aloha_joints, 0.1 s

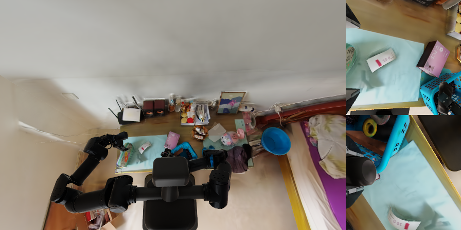R joints -33 -26 95 -127 83 36 95, 234 25 176, 33 9 -94, 45 86 24, 45. L joints 28 70 12 -126 13 32 -65, 324 312 240, 8 -49 -87, -99 -17 0, 90. Camera 56 -3 1396, 39 -2 -92, -3 -100 1
[0.488, 1.219, 0.217, -2.203, 0.233, 0.551, -1.130, 0.84, -0.578, -0.461, 1.652, -2.220, 1.444, 0.630, 1.651, 0.43]

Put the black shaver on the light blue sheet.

[0.488, 1.219, 0.217, -2.203, 0.233, 0.551, -1.130, 0.84, -0.618, -0.388, 1.664, -2.159, 1.406, 0.548, 1.636, 0.33]
